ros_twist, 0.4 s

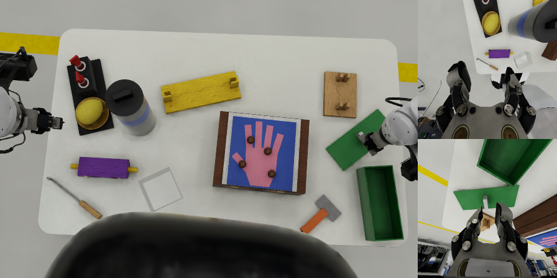R 407 -414 81, 1 -1 -100, -58 81 -1, 28. L 344 357 291, 18 0 -98, 1 -100 0, 77. Camera 170 -9 1092, 20 2 -98, 8 -100 0

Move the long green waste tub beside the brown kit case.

right_twist: {linear: {x: -0.138, y: -0.002, z: 0.043}, angular: {x: 0.01, y: 0.00, z: -0.45}}
right_gripper: {position: 0.029}
left_twist: {linear: {x: 0.000, y: 0.000, z: 0.000}, angular: {x: 0.00, y: 0.00, z: 0.00}}
left_gripper: {position: 0.078}
